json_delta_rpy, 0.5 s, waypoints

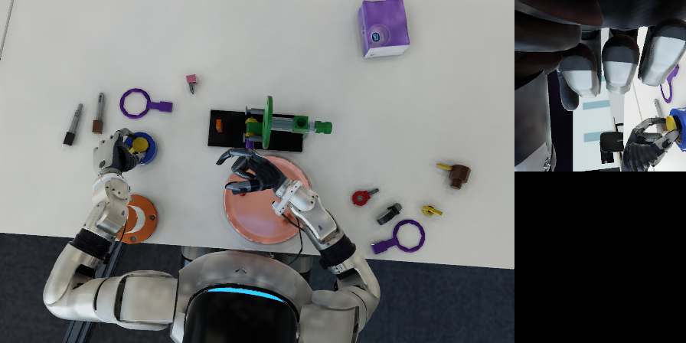R 208 58 171, -43 87 25, -86 -48 17, 39, tips -15 -72 126, -14 -123 125, -1 -82 78, 13 -84 74, 29 -88 66. L 257 270 36, 48 -52 -71, 74 67 1, 32, tips 20 68 134, 18 113 133, 20 80 83, 32 82 74, 44 86 63. Camera 132 -11 899, 12 2 -99, 13 -99 0

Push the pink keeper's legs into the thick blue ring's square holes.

{"right": {"position": {"x": 0.5, "y": -1.9, "z": 2.4}, "rotation": {"roll": 0.1, "pitch": -0.1, "yaw": -0.5}, "grip": 0.47, "thumb": {"thumb_x": 0.1, "thumb_y": -0.4, "thumb_z": -0.1}, "index": {"index_x": 0.1, "index_y": 0.4, "index_z": 0.0}, "ring": {"ring_x": 0.0, "ring_y": 0.0, "ring_z": -0.1}}, "left": {"position": {"x": 0.0, "y": 0.9, "z": 0.1}, "rotation": {"roll": 0.1, "pitch": 0.0, "yaw": 0.1}, "grip": 0.49, "thumb": {"thumb_x": -1.1, "thumb_y": -4.4, "thumb_z": 1.0}, "index": {"index_x": -0.3, "index_y": 1.8, "index_z": 0.5}, "middle": {"middle_x": 0.0, "middle_y": 0.0, "middle_z": -0.1}}}
